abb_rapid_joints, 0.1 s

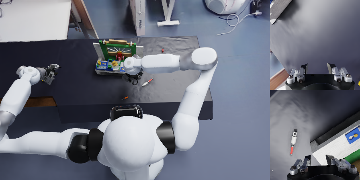R joints 44 64 -84 107 -1 -36 -74, 473 -76 134, 32 -13 -94, 67 73 13, 38. L joints 100 13 -48 -89 17 -22 28, 546 488 138, 53 -11 -84, -63 62 -47, 51. Camera -28 -21 1167, 34 -2 -94, -9 -100 -1
T_ROB_R: MoveAbsJ [44.5,64.2,-83.6,107.3,-1.2,-36.0,-73.6], vmax, fine, tool0;
T_ROB_R: g_MoveTo 38.1;
T_ROB_L: MoveAbsJ [99.5,13.1,-48.2,-89.3,17.3,-22.2,27.6], vmax, fine, tool0;
T_ROB_L: g_MoveTo 50.8;

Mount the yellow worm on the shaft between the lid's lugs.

T_ROB_R: MoveAbsJ [44.2,62.5,-85.3,108.6,1.9,-37.8,-71.3], vmax, fine, tool0;
T_ROB_L: MoveAbsJ [101.1,13.7,-48.3,-87.8,19.5,-22.2,27.4], vmax, fine, tool0;
T_ROB_L: g_MoveTo 51.4;
